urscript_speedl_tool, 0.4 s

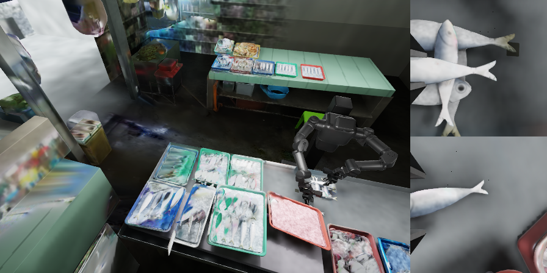R 923 1661 828, 38 84 -39, -72 0 -69, 61. L 1087 1588 992, -31 95 7, 25 1 97, 29. Camera 1717, 0 71 71, 100 0 0

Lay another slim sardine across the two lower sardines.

speedl(in_tool([0.000, -0.004, 0.004, 0.00, 0.00, 0.00]), a=5) # right
rq_move(106) # right
speedl(in_tool([-0.012, 0.008, 0.053, -0.01, 0.00, 0.03]), a=5) # left
rq_move(190) # left
